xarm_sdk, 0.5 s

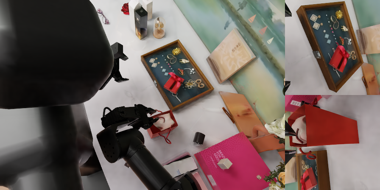R 268 -6 177, 70 0 -71, 3 100 3, 25. L 241 249 154, 70 -17 -69, -30 -95 -7, 102. Camera 150 -193 936, 13 36 -93, 94 -34 0
right.set_servo_cartesian([268.4, -6.3, 177.2, 177.6, 44.6, 176.5])
right.set_gripper_position(198)
left.set_servo_cartesian([241.2, 248.9, 153.8, -174.4, -46.2, -21.6])
left.set_gripper_position(811)

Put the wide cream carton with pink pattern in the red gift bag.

right.set_servo_cartesian([261.0, -53.2, 192.5, 149.9, 30.3, 138.5])
right.set_gripper_position(204)
left.set_servo_cartesian([195.6, 335.4, 124.6, -168.1, -22.1, -47.3])
left.set_gripper_position(806)
